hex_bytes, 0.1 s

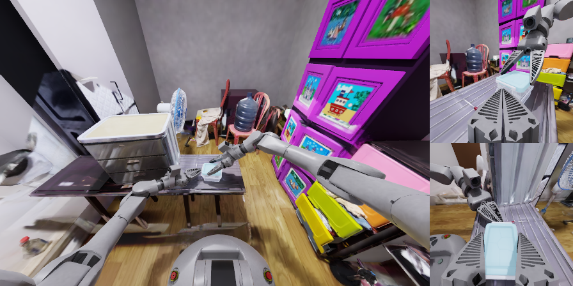R -32 566 523, -74 67 8, 10 -1 100, 90. L -94 599 529, 78 22 59, 60 0 -80, 0. Base. Camera 658, 0 58 81, 100 1 0

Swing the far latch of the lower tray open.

8008008008008008005A87FD7E87F18057EA7FEFFF800800800
